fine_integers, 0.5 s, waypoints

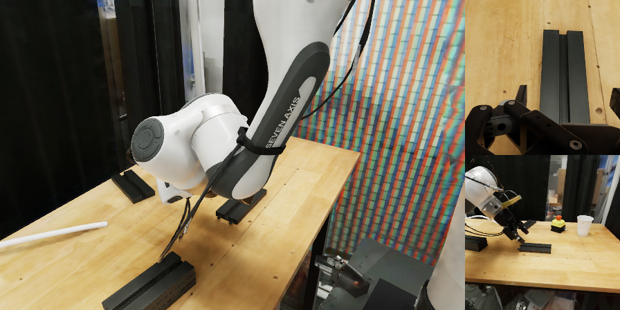R 479 -26 60, 10 -69 -71, -99 -14 0, 88. Camera 66 455 508, 57 -67 -47, -76 -65 0
47856,-2592,6039,19055,-16560,7828,8820

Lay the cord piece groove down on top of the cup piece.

47932,-4650,636,18907,-16587,7771,8820
